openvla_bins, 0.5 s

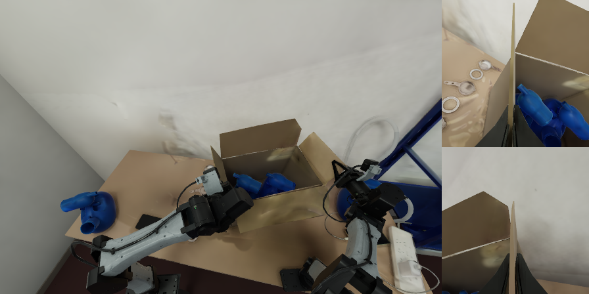R 453 66 653, -24 -73 64, 92 5 40, 6. L 0 134 605, 3 -33 94, 89 -43 -18, 3. Camera 880, -3 -69 -72

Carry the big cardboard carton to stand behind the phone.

128 120 115 132 130 132 0 125 114 118 130 129 130 0
